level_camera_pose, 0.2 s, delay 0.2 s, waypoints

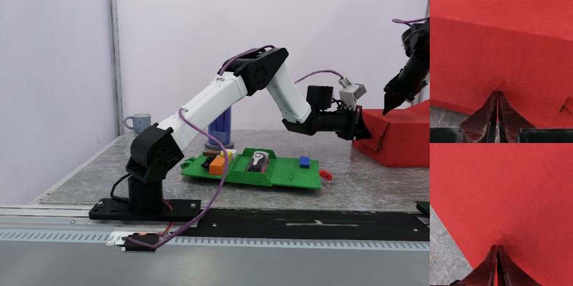R 511 157 948, 7 74 67, 64 49 -60, 0. L 452 226 930, 97 6 25, 25 0 -97, 0. Camera 300, 0 26 96, 100 0 0
R628539487507574567564549440000 L613556483597506525525500403000

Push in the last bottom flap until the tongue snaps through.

R626545482505580560564544437000 L614560483597505525525500403000
